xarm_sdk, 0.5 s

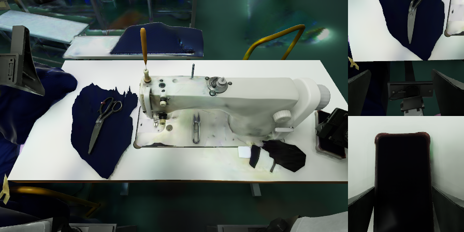R 317 -554 25, 75 -32 -58, -41 -91 -3, 79. L 272 295 298, 43 -2 -90, 0 -100 2, 87. Camera 52 -19 558, 52 1 -86, 1 -100 -1
right.set_servo_cartesian([316.8, -553.9, 24.9, -177.5, -54.2, -26.2])
right.set_gripper_position(768)
left.set_servo_cartesian([272.4, 294.9, 298.3, 178.6, -25.6, 0.9])
left.set_gripper_position(850)

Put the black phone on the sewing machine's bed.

right.set_servo_cartesian([273.4, -529.4, 76.5, -181.8, -53.8, -17.4])
right.set_gripper_position(360)
left.set_servo_cartesian([272.5, 294.9, 298.5, 178.6, -25.6, 0.9])
